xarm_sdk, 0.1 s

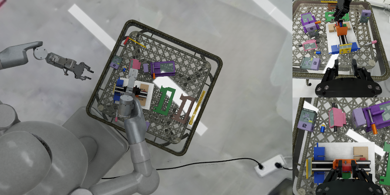R 500 -5 140, 40 26 -88, 55 -83 0, 19. L 380 197 186, 37 -79 -49, -91 -42 0, 29. Camera 414 -191 1491, 7 7 -99, 71 -70 0
right.set_servo_cartesian([499.8, -5.1, 140.4, 179.8, -28.4, 33.7])
right.set_gripper_position(231)
left.set_servo_cartesian([380.2, 197.5, 185.9, -179.5, -60.9, -65.6])
left.set_gripper_position(361)

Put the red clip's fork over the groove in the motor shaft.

right.set_servo_cartesian([498.4, -6.8, 136.8, 179.9, -27.3, 33.7])
right.set_gripper_position(0)
left.set_servo_cartesian([380.2, 197.4, 186.0, -179.5, -60.9, -65.6])
left.set_gripper_position(367)
